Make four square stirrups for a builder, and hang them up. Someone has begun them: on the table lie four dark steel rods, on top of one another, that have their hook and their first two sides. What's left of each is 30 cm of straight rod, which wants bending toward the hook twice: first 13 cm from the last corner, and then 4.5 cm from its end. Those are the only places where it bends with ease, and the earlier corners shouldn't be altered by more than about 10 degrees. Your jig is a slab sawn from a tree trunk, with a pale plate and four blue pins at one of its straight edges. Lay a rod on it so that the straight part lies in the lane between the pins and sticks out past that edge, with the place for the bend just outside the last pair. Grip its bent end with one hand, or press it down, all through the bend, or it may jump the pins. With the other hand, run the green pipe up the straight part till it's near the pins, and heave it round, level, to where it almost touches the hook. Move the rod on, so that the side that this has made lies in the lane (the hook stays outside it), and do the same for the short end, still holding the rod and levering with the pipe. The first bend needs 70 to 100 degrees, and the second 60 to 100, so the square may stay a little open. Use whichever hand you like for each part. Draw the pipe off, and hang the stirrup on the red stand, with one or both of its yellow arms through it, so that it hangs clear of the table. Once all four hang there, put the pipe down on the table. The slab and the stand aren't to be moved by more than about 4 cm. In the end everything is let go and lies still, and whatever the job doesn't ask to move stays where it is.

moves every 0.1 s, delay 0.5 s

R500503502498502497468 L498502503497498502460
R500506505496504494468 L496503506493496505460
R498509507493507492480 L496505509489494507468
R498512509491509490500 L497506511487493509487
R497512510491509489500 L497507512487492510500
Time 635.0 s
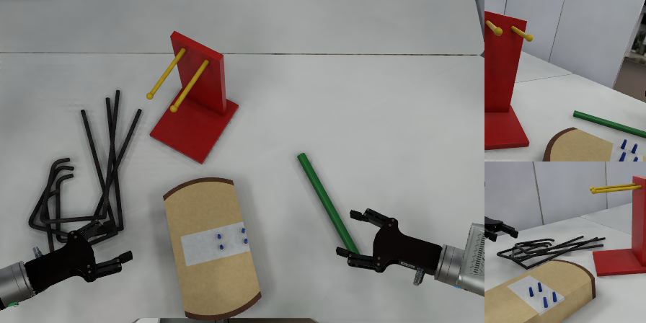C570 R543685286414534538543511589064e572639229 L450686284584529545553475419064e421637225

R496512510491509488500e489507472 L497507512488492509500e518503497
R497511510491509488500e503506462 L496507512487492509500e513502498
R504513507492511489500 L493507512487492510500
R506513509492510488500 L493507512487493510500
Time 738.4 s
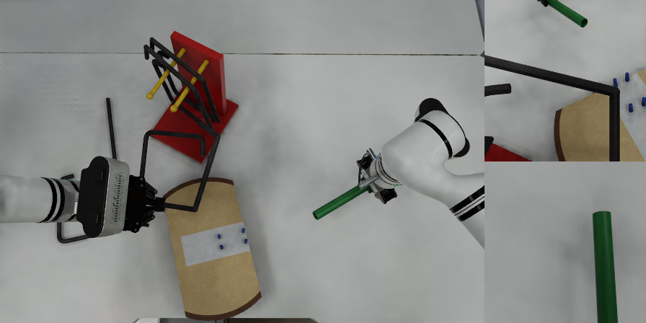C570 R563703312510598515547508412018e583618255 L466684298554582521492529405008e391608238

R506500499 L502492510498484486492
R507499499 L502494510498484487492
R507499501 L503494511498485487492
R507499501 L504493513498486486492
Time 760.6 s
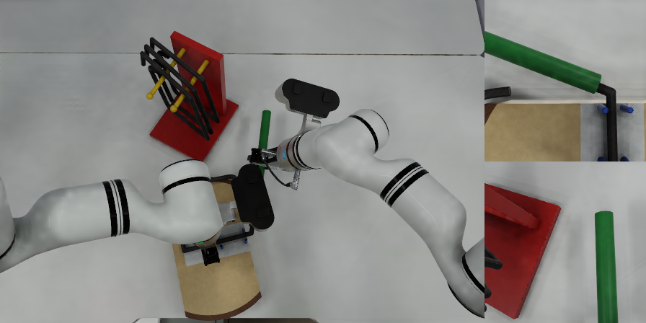C570 R509705324469592523594534490018e565617262 L485705284501600500523500403008e437603270

R490499498500495500490
R493499498500497500490
R495499498
R495499498
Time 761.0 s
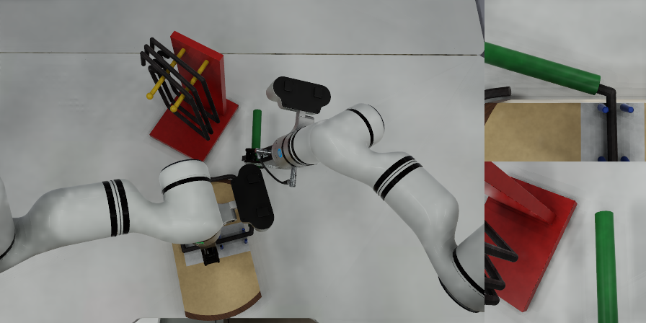C570 R506705324467592521594534497018e562616264 L485705284500600501523500403008e437603270

R495499498
R496499498
R496499499
R497499499
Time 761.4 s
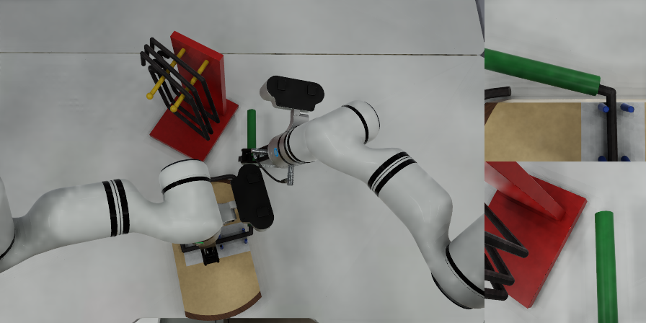C570 R505705324467592520594533501018e561616264 L485705284500600501523500403008e437603270

R497499500
R498499500
hold
hold
hold
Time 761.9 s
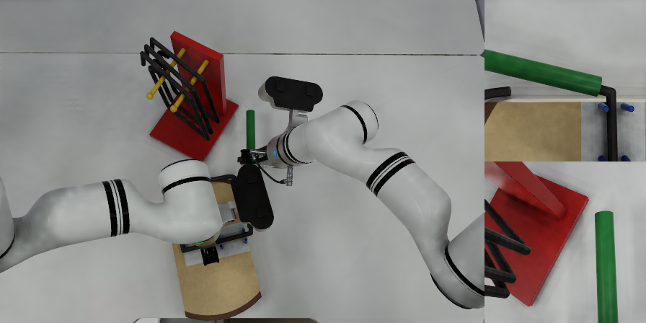C570 R504705324467592519594533501018e560615264 L485705284500600500523500403008e437603270

R500495502 L500494500
R501490504500502500490 L500488500
R506487504500504500490 L501485500501502500492
R510487503500505499490 L501486500500504500492
R518491501500511499490 L499490498500511500492
R524495499500516499490 L498493495499516500492
R528500497500517499490 L497496493499517499492
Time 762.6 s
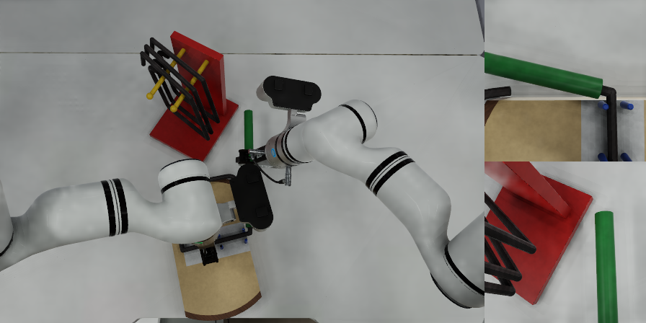C570 R503703324466592519594534500018e561615265 L484703284500600501523501403008e436601271

R528501497501517499490 L496498494499516499492
R528502495501517499490 L495500495498517499492
R528503494500517498490 L494501495498517500492e492503498
R527503492500517498490 L492501496499516500492e491504497
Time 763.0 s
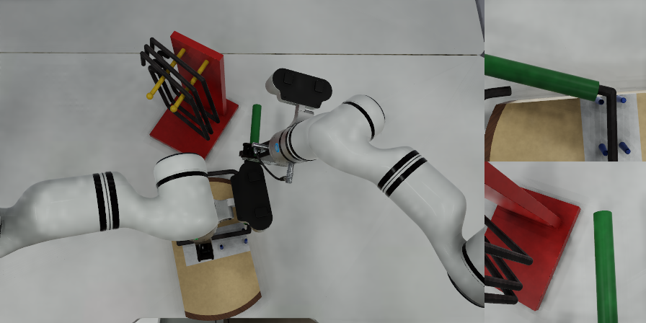C570 R507698323469592523593534486018e567616263 L483699285499600502508502400009e434599272

R526502491500517499490e508515482 L491501497499516500492
R525502490499517496490e499513488 L490500499498516500492
R523504488496518493490 L489500499498516500492
R519502486495517493490 L488501502499515500492
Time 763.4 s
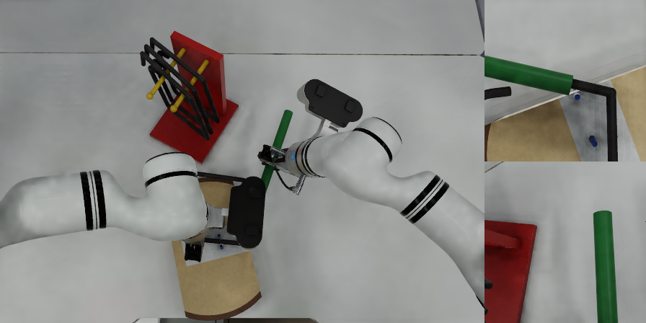C570 R515698321475592530587535466018e573619259 L481698285500600502485502401009e432597272

R519500487495517493490 L488501503499515500492
R518500486495516493490 L488500505499515500492
R518501485495517493490 L488500506499516500492
R517501484494517494490 L488501508499516500492
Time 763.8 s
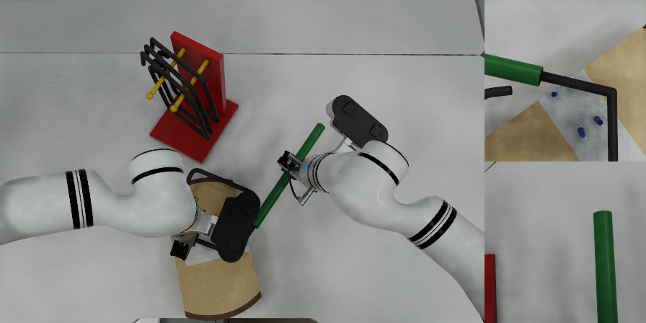C570 R524698317486593533576531444018e575623254 L477698286500600502460502408008e429597271

R516500483493517494490 L488501509499515500492
R511500491496510496490 L493500504499507500492e497504498
R509500492497508497490 L495500504499506500492e498505498
R511501488495512496490 L494501507499510500492
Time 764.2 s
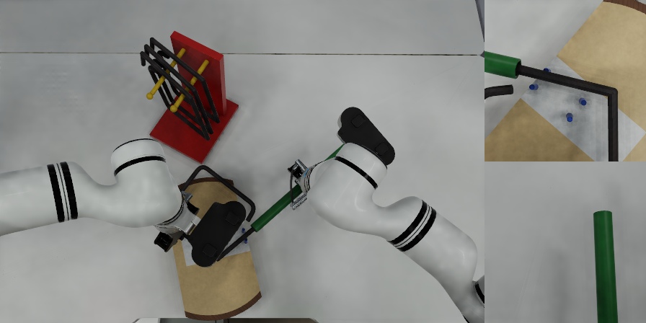C570 R530698310501596527562520424018e570624256 L473698289501600502438502422008e426596271

R510501488495511496490 L493501506499509500492
R507500494498506497490 L497501501499504500492
R507500495498505498490 L498501501499503500492
R508501494497506498490e501495505 L498500503499505500492
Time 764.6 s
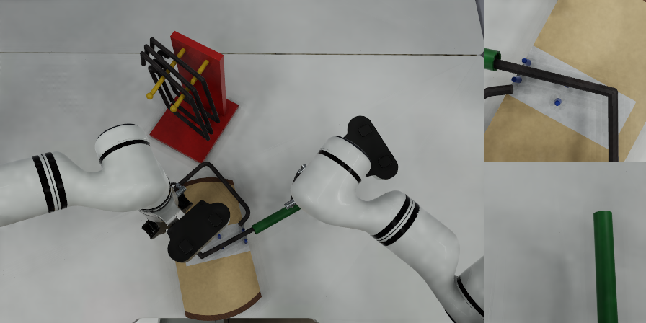C570 R534698304510598517545511411018e565623257 L469698294501600502423502436008e424595271

R508501494498506498490e501494505 L498500503499504500492
R509500496498505497490 L499500502499503500492
R508500496498504497490 L499500502499503500492
R507500495498505498490 L499500502499503500492
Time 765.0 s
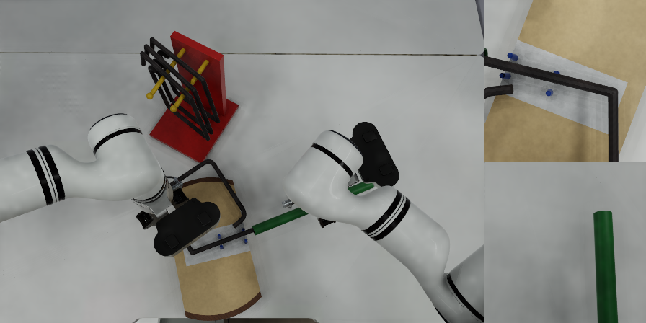C570 R535698300514598512536506407018e563623258 L467698296501600502417502444008e423596271

R507500495498505498490 L499500502499503500492
R508500496498504498490 L499500501499503500492
R506500498
R506501499 L501500498
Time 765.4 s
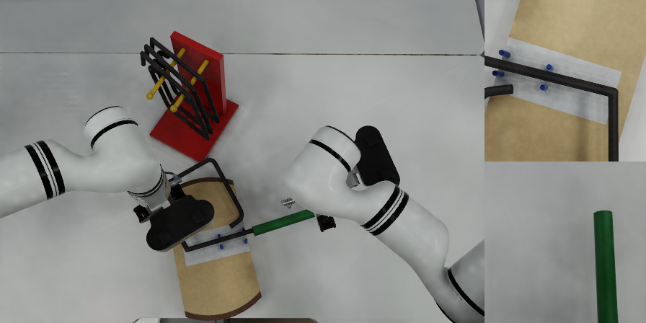C570 R535698298516598507529503404018e563622259 L466698298501600501413501450008e424596271

R506501499e503497503 L501500497
R506501499e503497503 L501500497
R507500501 L501500498
R505500500
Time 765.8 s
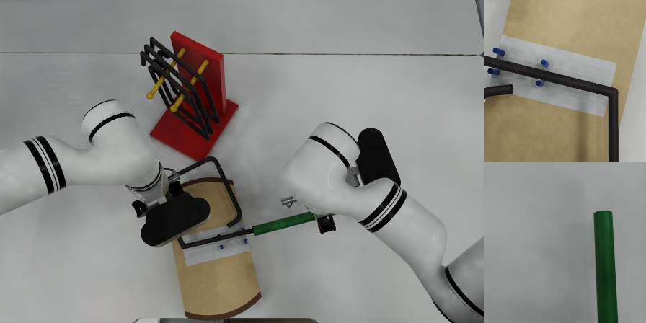C570 R536698297516599504525500403018e562622260 L465698300501600501411501454008e424595271

R503500500
hold
hold
hold
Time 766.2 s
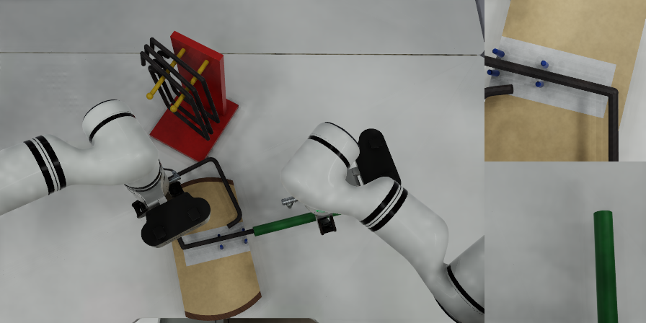C570 R536698296517598504524500403018e563621260 L465698300500600501411501454008e424595271

hold
hold
R499504500 L501504500501500499492
R499507500500501501490 L502507500503500498492
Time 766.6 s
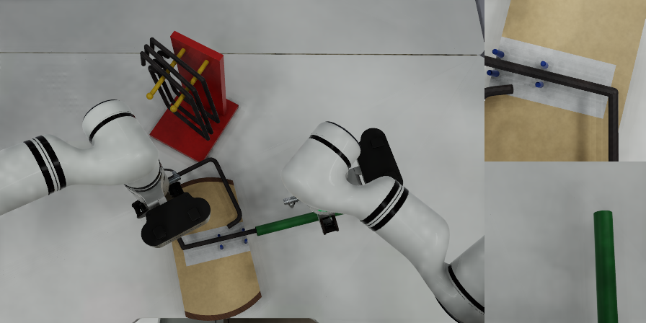C570 R537698296518598504524500403018e563621260 L465698299500600501411501454008e424595271

R500510499 L501511500
R501511499 L498511501
R500511499 L499511501
R499509499 L499510500
R499507499 L499508500499500502492
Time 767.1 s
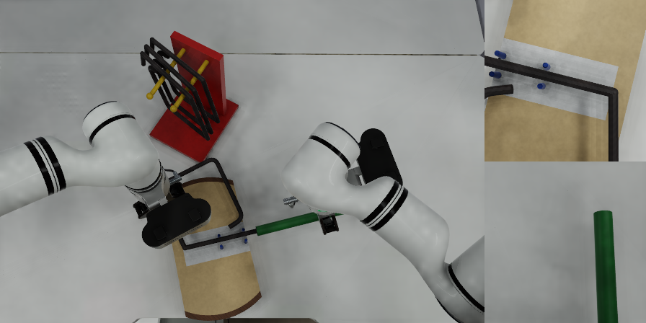C570 R537700297517598504523500403018e563621260 L466699299502600502411503454008e424596271

R499506500e502497502 L499506500498500504492
R497503507502492501490e504495504 L500502499
R495499517503484501490 L501501499
R493499520504482501490
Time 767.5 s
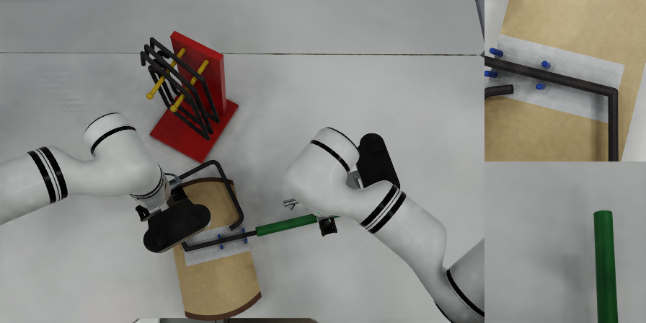C570 R538703297517598504523500403018e563622259 L466703299502600503411503454008e424598270

R492500520504482502490
R489500520504482502490
R489499519503482502490
R487499519503482503490
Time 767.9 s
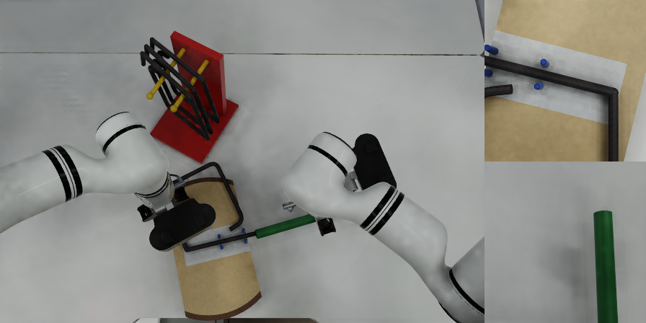C570 R537705298516598506531501405018e564621260 L466704299499600501411500454008e427599270

R486499518503482503490
R484499517503482503490
R483499516503482503490
R482499515503482503490
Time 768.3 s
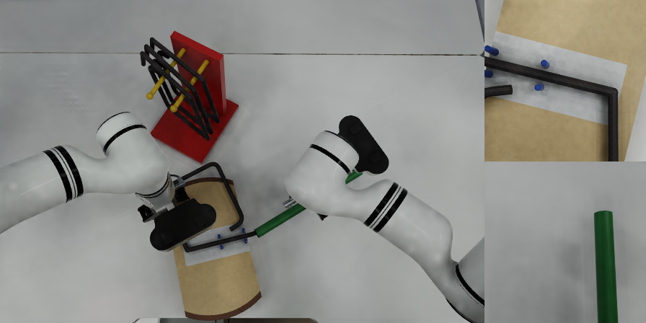C570 R533705307510598516558507419018e565619261 L466704299499600501411500454008e427599270

R481499514503482503490
R480499512502482504490
R479500511502482504490
R479499509502483504490
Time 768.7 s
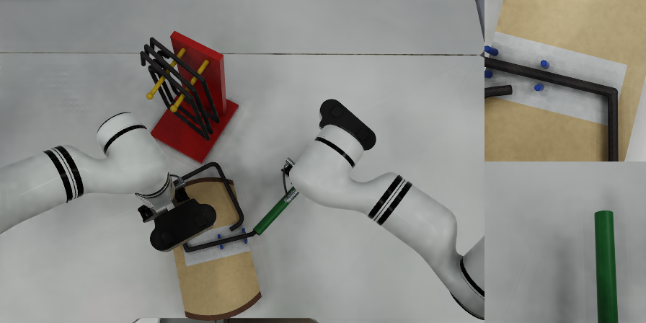C570 R528705313502598521575512435018e565618262 L466704299499600501411500454008e428599270

R478499508502483504490
R477499506501482504490
R476499505501482504490
R478500503500484504490
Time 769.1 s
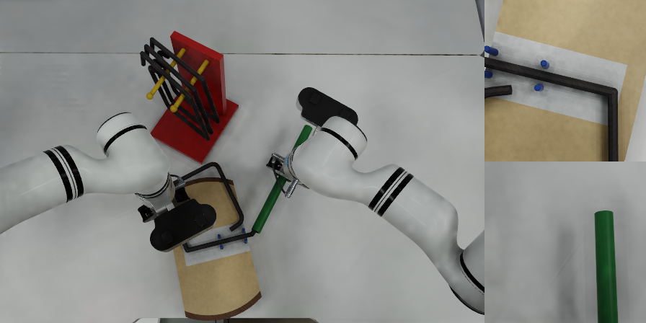C570 R520705319491597523589518458018e565616263 L466705299499600501411500454008e428599270

R481500502500487503490
R484499501500489503490
R489499500500494502490
R491499499500495501490
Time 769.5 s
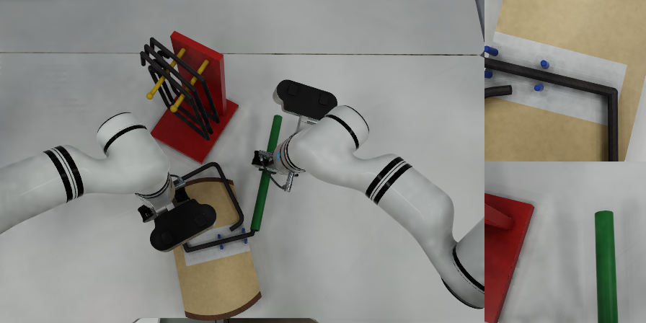C570 R510705322479596521596524486018e561615265 L466705299499600501411500454008e428599270

R490499499500494502490
R490499499500494502490
R491500499500495501490
R491500499500495501490
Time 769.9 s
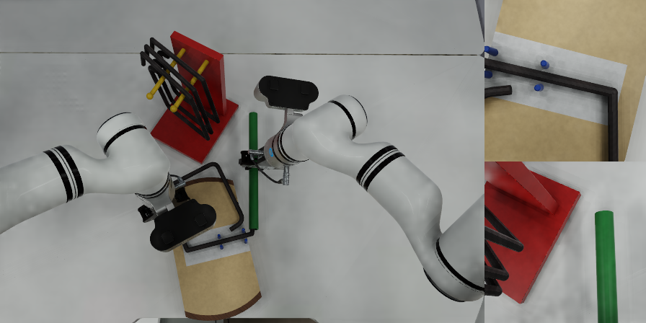C570 R506705323473595517596527500018e557613266 L466705299499600501411500454008e428599270

R491499499500496502490
R492499499500496502490
R493499499500496501490
R494499499
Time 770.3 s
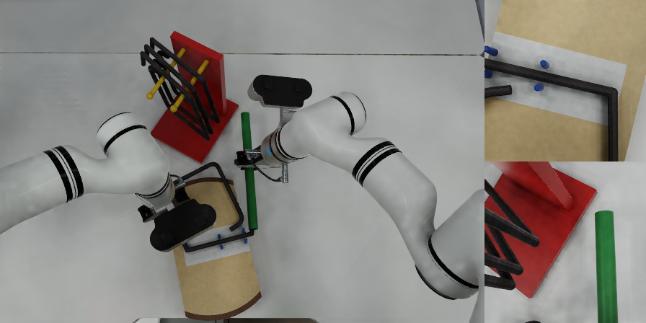C570 R503705323470594515595529508018e555612267 L466705299499600501411500454008e428599270

R496499499
R496499499
R496500499
R497500499
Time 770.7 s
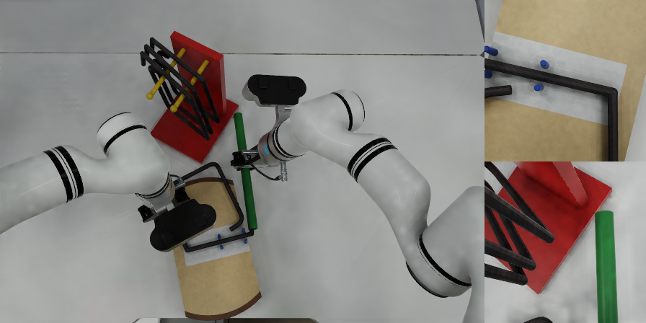C570 R501705323468594513594530513018e552611267 L466705299499600501411500454008e428599270

R497499499
R498499499
hold
hold
hold
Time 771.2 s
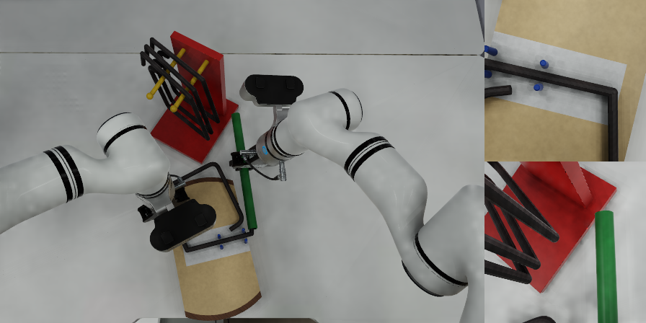C570 R501705323468594513594530514018e551611267 L466705299499600501411500454008e428599270

R508500501500508501490 L502500500500501499492
R516500503499515501490 L502500500
R516493504500512501490 L503492500
R512485503501506500490 L503485499
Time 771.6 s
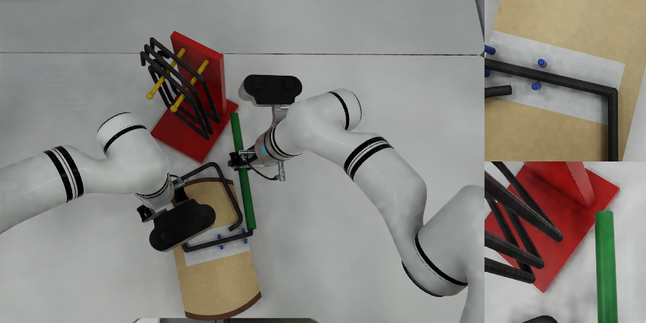C570 R500705323468594513594530514018e552611267 L466705299499600501411499454008e427599270

R507482507501502501490 L502481500
R505482511 L502480500
R503485519501501502490 L500485494
R501489525501500503490 L498490486
R517495519501506501490 L499493491499497497492
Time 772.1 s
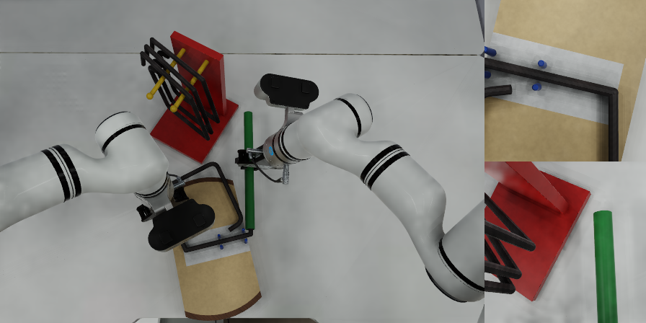C570 R504703322468593516595532499018e559613266 L466703299499600501411500455008e427598270

R528497511501510500490 L497494500498493495492
R542502507500510499490 L498493505498490493492
R531502506500507498490 L499496502499494495492
R521504498499510496490 L499495503499491494492
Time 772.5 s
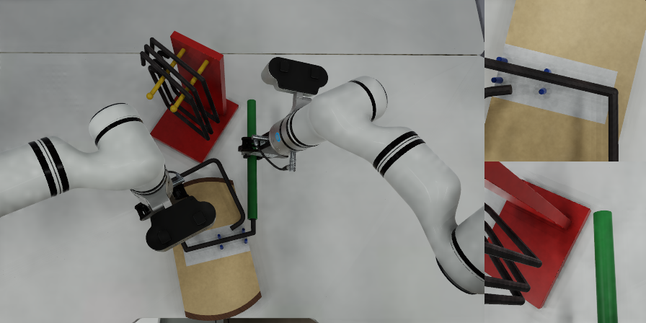C570 R505697327466593517594535499018e561611267 L467696297500600501411501454008e424595271

R519507491497514494490 L500493503498487490492
R525511488496515493490 L498491505498484489492e475508485
R525510490497516493490 L496492503498484489492e475509483
R524509490497515493490 L496493501498484489492
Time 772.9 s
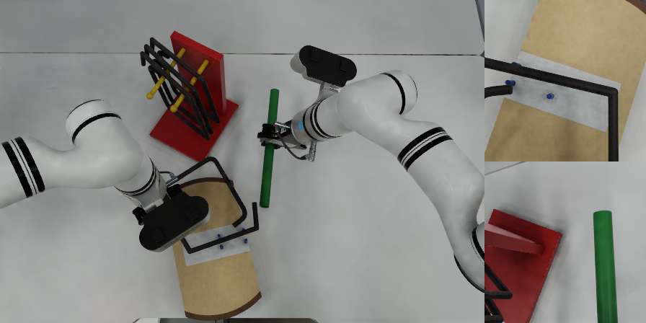C570 R515696331467592521593536488018e566610267 L467694296507600499416506446008e419594269

R525509489497515492490 L495493501498483489492
R524509489497516492490e495508496 L495492502499484489492
R522509489496515493490e493509496 L494492501499484489492
R521510487496516493490 L495492501499484489492
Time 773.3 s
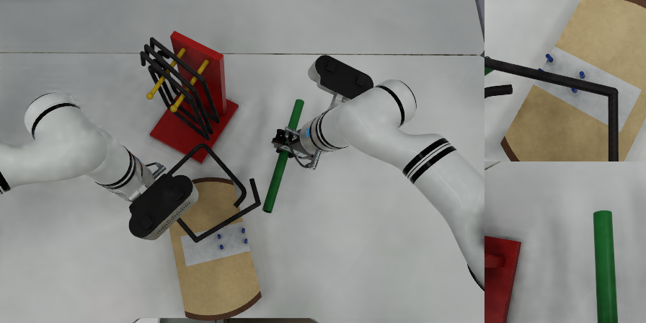C570 R522699327478595522590529466018e569612265 L468690298521598500429515431008e411596265

R522510488496516493490 L495493501499484489492
R521509488496515493490 L495493501499484488492
R522508489496516492490 L495492502499484488492
R521508489496515492490 L495492502498483489492
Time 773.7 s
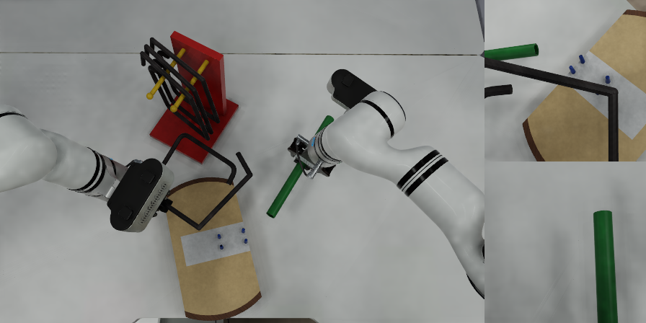C570 R531702323492598520581518444018e569614264 L467687299536593505450524417008e401598258

R521508489497515493490 L496492502498483489492e489514471
R513504494499509496490 L496493502499484489492e491516469
R506501500 L497495501499485489492
R504500502 L498495502498485488492
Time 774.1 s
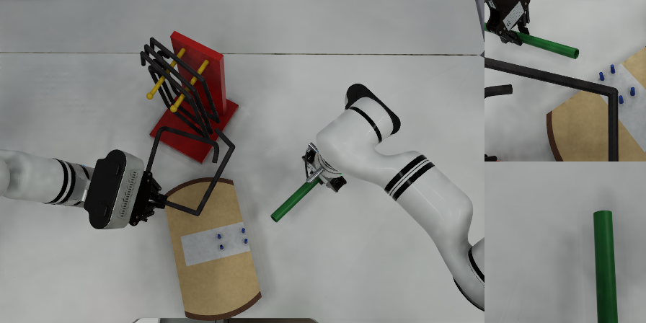C570 R539706317505599514566507425018e566616263 L466684300549586513475529407008e393601248

R504499502 L499494504498484487492
R503499502 L500495504498484488492
R503499502 L501495505498485488492
R503500501 L502495507498485487492
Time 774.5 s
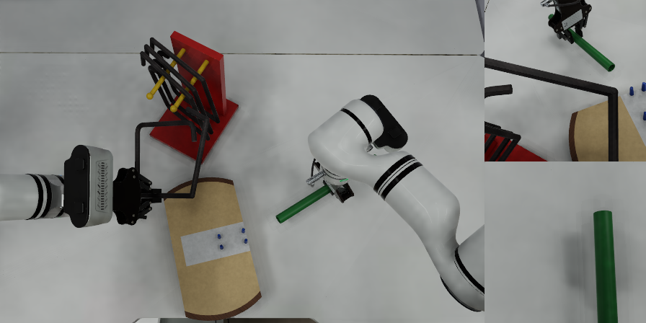C570 R544709313513599508552500415018e563616264 L465680301559577526506528404008e388606235

R502500501 L502496508497485487492
L503498509497486487492
L504499511497486486492
L506500513496486486492
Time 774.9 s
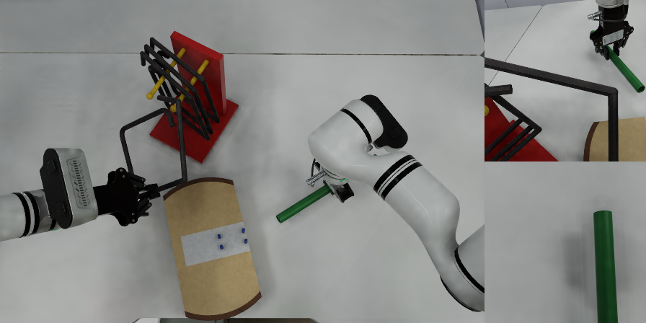C570 R545709313514599509553500415018e563616264 L464678303564568536529523407008e387610227

L507501514496487486492
L508501515497487485492e522524490
L509502515496487485492e524524490
L511502515496487485492
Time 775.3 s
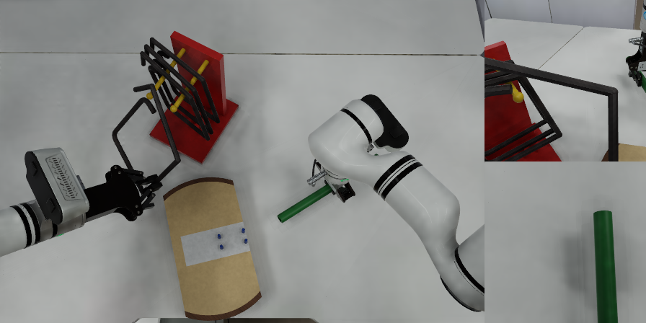C570 R545709313514599509552500415018e563616264 L465677307567558547551512415008e390616220

L511501517496488485492
L513501520499493488492
L514501521503497493492
L517498518503499494492
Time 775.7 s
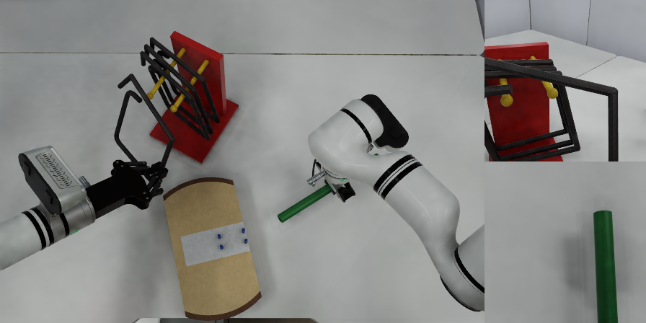C570 R545709313514599509553500415018e563616264 L468677313567547557567495426008e397624216

L516499514502500495492
L510498508502501497492
L508500505
L506502506501501498492
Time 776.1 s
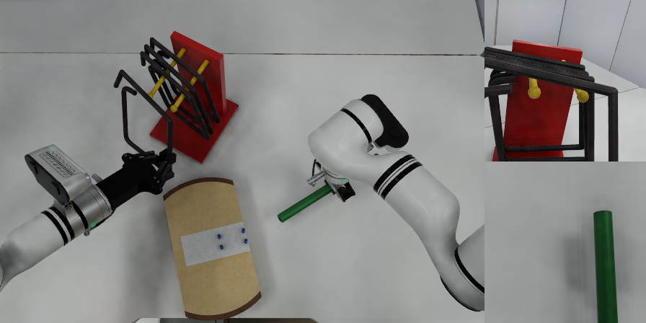C570 R545709313514599509553500415018e563616264 L471679321565538566575481436008e406632216

L507502506
L508501504501501498492
L507500503
L505499503
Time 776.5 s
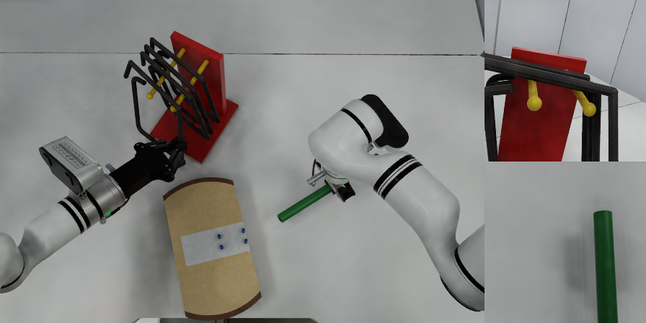C570 R545709313514599509553500415018e563616264 L475680326567533567574479436008e413635220

L505499503502500499492
L505500503
L506501502e500499507
L504498502e497498506
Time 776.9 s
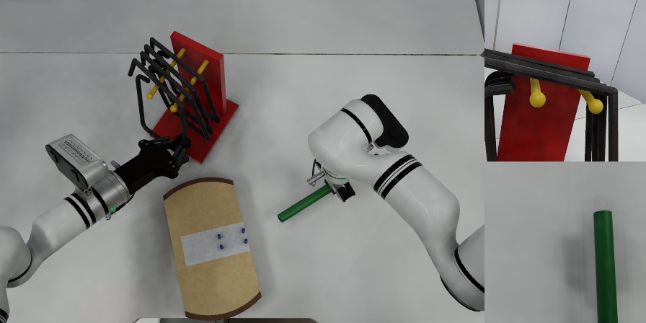C570 R545709313514599509553500415018e563616264 L476682328567531567574478436008e416636223

L501498501
hold
hold
hold
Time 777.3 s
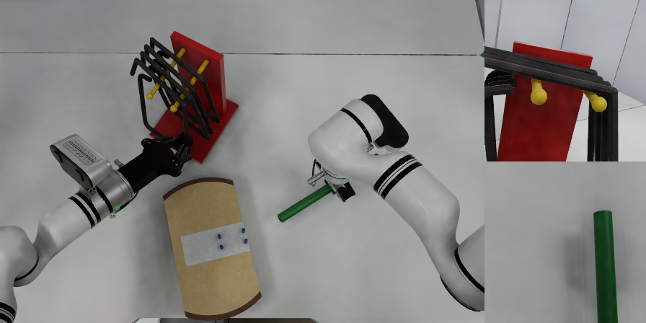C570 R545709313514599509553500415018e563616264 L477683329567530568574479436008e418636224

hold
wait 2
L500499500500501499515
L500499500500501499515
L500500501500500500512
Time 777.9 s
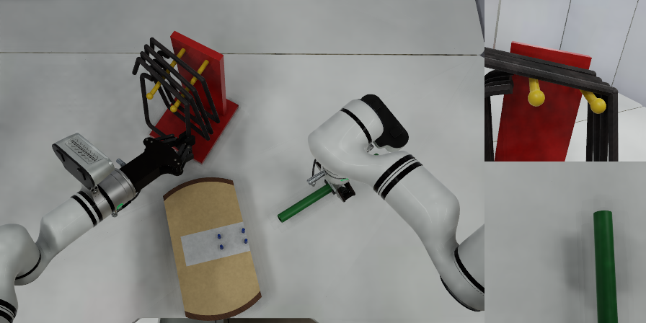C570 R545709313514599509553500415018e563616264 L478683329567530568574479436008e417636225

hold
L499502499
hold
hold
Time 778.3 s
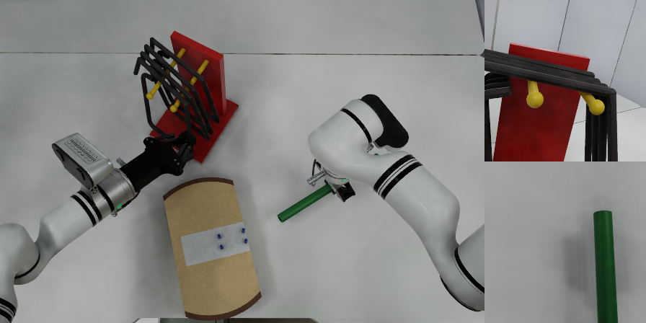C570 R545709313514599509553500415018e563616264 L478682329568529567573478436015e417636225

L492498492
L485495485
R500506500 L478491480
R500512500 L478489479
